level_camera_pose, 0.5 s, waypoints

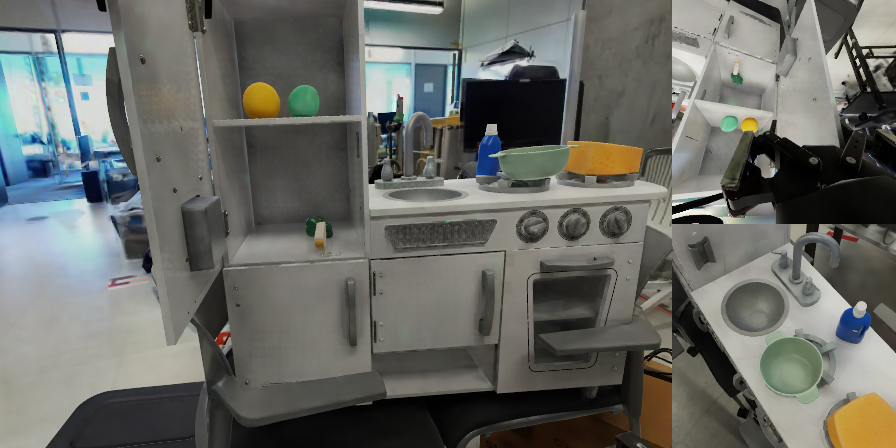R -169 -122 404, -32 68 66, -89 2 -45, 88. Camera 215, -1 24 97, 100 5 0
R458470351468568566411502455088

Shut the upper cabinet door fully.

R482470355467567567410500456088
